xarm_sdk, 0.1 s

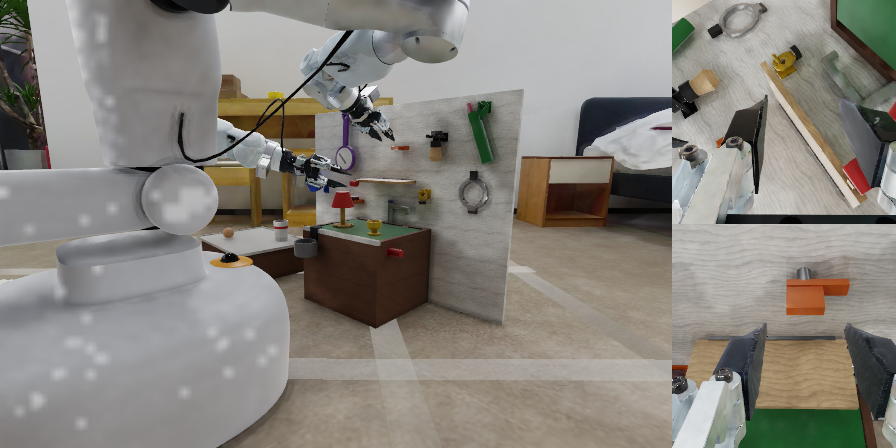R 589 -19 495, 86 8 -50, 9 -100 -1, 43. L 486 42 378, 69 -66 -29, 15 52 -84, 41. Camera -212 -768 448, 62 76 -18, 77 -63 0
right.set_servo_cartesian([588.7, -19.3, 495.1, -179.4, -59.8, 4.8])
right.set_gripper_position(382)
left.set_servo_cartesian([485.7, 41.8, 377.8, -109.0, 27.7, -142.9])
left.set_gripper_position(366)

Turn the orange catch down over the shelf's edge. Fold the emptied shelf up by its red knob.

right.set_servo_cartesian([589.1, -20.5, 497.0, -180.0, -60.1, 5.5])
right.set_gripper_position(396)
left.set_servo_cartesian([493.1, 65.5, 377.3, -102.5, 21.2, -136.8])
left.set_gripper_position(351)
